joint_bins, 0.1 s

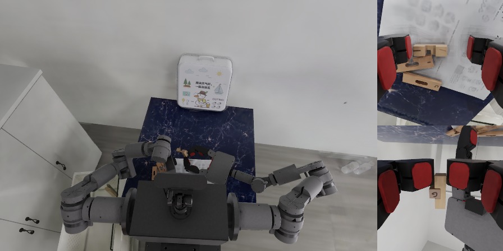R joints -41 43 143 119 93 40 -63, 389 6 132, 40 89 -21, -92 39 -11, 2. L joints -137 -106 163 -99 -47 120 -28, 308 97 32, 1 1 -100, -95 -31 -1, 106. Camera -156 -29 1333, 54 2 -84, 4 -100 1

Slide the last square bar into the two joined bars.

128 128 128 128 128 128 128 0 130 127 130 127 129 128 127 254
